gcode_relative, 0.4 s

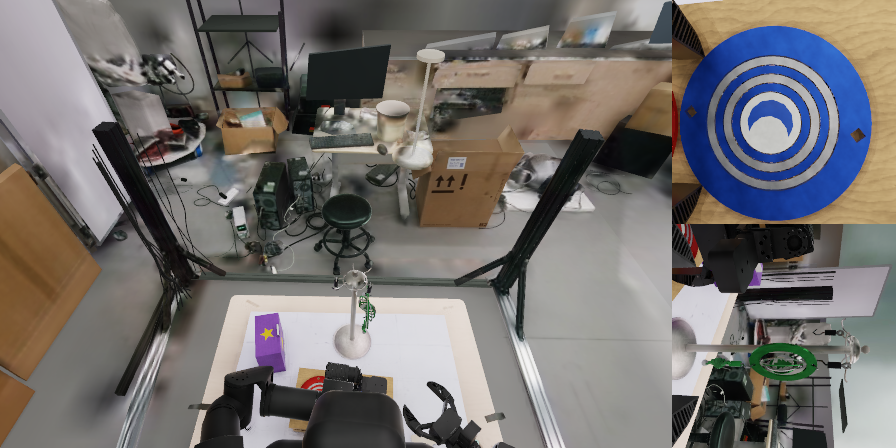R 292 -184 215, 77 64 0, 64 -77 0, 94. L 305 12 57, -1 -1 -100, -99 12 1, 94. Camera -75 20 1256, 71 2 -71, 2 -100 -1

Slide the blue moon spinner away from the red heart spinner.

T1 G91 G1 X0.0 Y0.0 Z0.0 A0.0 B0.0 C0.0 S94.4
T2 G91 G1 X-0.8 Y-11.5 Z-0.8
